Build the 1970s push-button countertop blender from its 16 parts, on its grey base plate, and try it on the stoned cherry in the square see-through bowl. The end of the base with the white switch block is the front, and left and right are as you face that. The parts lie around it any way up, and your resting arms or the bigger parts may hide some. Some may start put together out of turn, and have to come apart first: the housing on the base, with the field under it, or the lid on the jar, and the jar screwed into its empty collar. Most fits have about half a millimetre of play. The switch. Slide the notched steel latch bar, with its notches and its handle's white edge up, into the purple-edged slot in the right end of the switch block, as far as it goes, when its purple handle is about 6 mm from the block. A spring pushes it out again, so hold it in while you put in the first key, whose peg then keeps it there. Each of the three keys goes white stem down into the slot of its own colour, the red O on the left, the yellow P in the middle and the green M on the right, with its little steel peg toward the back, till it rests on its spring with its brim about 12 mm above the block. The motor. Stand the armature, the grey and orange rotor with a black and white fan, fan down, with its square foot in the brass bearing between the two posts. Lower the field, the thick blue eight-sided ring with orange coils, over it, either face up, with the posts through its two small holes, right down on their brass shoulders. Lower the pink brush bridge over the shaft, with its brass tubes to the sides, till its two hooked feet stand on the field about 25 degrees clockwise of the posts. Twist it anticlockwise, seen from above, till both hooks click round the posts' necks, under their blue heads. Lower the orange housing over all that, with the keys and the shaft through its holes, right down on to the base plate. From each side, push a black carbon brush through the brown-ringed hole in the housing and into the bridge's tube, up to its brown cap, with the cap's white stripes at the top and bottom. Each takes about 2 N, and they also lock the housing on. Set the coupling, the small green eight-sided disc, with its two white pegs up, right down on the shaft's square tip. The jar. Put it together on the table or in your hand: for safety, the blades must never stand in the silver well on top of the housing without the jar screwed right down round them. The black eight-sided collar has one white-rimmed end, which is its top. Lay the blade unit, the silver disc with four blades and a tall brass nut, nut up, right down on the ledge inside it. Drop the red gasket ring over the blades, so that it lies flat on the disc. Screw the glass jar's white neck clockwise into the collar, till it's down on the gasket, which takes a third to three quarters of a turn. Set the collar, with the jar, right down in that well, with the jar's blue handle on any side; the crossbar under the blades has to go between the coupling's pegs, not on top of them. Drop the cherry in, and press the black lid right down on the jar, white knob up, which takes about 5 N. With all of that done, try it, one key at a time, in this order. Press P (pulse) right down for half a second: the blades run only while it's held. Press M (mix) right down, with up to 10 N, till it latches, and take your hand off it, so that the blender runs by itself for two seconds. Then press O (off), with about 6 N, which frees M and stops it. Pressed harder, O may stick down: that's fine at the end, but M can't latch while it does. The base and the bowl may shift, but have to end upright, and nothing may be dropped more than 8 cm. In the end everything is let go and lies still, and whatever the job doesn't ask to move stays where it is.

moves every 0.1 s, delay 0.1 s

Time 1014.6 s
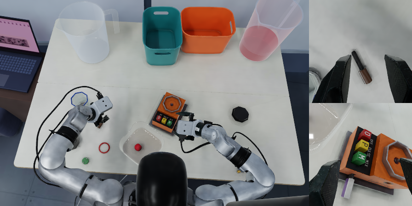C566 R524717327431561539510455589065e585686274 L456727339534589532556508418036e433671282

R505503488504479491500 L482517492487480501500
R505503488504479491494 L483518491487480500500
R505503488504479491500 L483519491487479500500
R505503488503479492495 L485522492488479500500
R504504489503479492500 L487524494488479500500
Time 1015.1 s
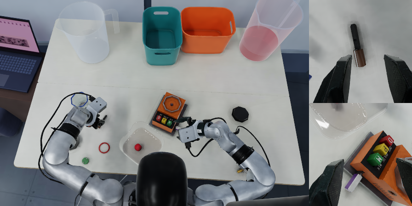C566 R525719321430569518474452584058e585685274 L449735335525594523578494437035e435673285

R504504489503479492495 L491515497493487500500
R504505489503479492500 L494505500497493501500
R504505488502479493495 L496499501
R504506489502479493500 L496499501e499504499
R504506489502479493495e493507509 L499499502e499504499
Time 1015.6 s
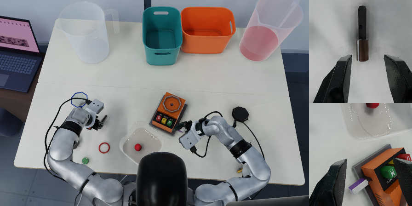C566 R525721314437578496440455566050e583687279 L447740333522596517586489451035e436676287

R504506489503479493500 L498499502
R504505489503480494495 L499498503
R504505490504480494500
R503506489503479494494
R503507489503479493500
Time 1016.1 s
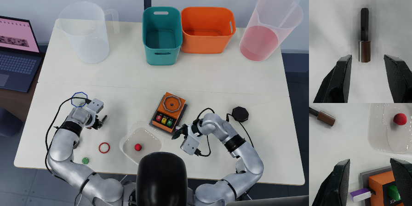C566 R526724309449584481419460543044e580689283 L446740334521596518586491451035e436677287

R502507489502479493494e491491513
R502508489502479493500e491489512
R502510487501479493495
R501512485501479493500
R502510487502479492500
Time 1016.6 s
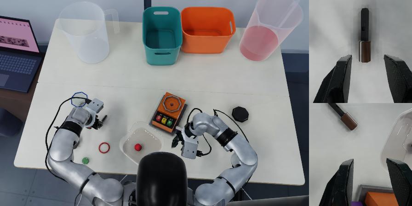C566 R526728304467590470406469511036e575687289 L446740334521596518586491450035e436677287

R502509489503479492500e488493511
R501509488503479493500e487491512
R501511487502479492500
R500513485501479492500
R500512487501479491500
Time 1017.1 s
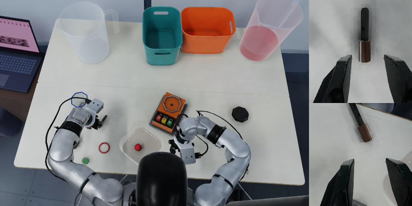C566 R526733298489594467405481477035e569686294 L446740334521596518586491450035e436677287

R500511489502481491500e482493511
R501510490502483492500e483490510
R502508491501487493500
R502508490499491495500
R500506493500493496500
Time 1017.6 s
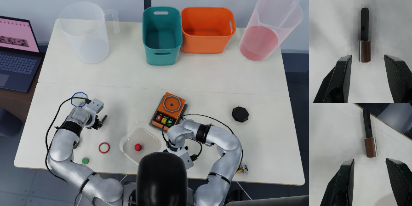C566 R526738294510595470413493451035e562684298 L446740334521596518586491450035e436677287

R500506495500493496500e489492505
R500506495500493496500e487489506
R501506495500494496500
R501506495499496497500
R500502497
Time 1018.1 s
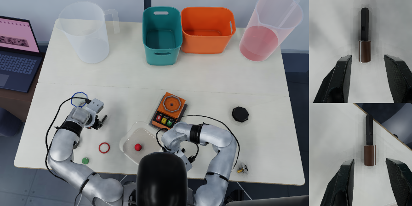C566 R526741291519594473420499440035e558683300 L446740334521596518586491450035e436677287

Re497494501
Re498494501
hold
hold
hold
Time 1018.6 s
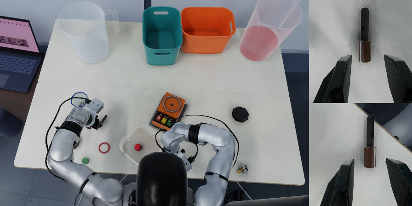C566 R526741291520594473420500439035e557682301 L446740334521596518586491450035e436677287

hold
R499506500 L500506500
R498511500 L500510500501499500500
R499513501 L500511501
R500509502e495499501 L500507502
R500508502501500500500e495496502 L502506503
